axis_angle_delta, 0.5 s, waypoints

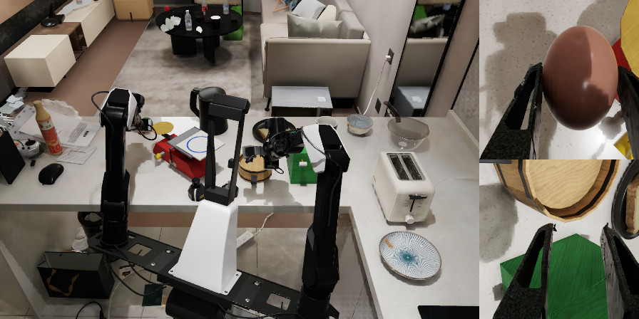R 392 -38 142, 53 43 -73, 68 30 67, 29. L 375 487 140, 63 32 -71, 42 -91 -2, 43. Camera -623 -373 1003, 71 31 -63, 39 -92 -1

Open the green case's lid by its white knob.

right position: -0.2 -3.4 1.3; rotation: 0.63 0.29 -0.72 18.4; gripper: 3.5
left position: 2.1 -9.8 4.6; rotation: 0.18 -0.25 -0.95 6.0; gripper: 3.7
